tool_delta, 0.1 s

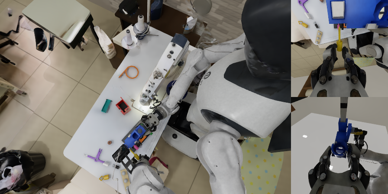R -28 749 3, -73 -30 -62, 65 0 -76, 52. L -31 721 -130, -12 98 15, 68 -3 73, 14. Camera 1017, 0 97 24, 100 0 0

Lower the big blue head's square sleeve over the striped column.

R500500500500500500459 L500500500500500500486
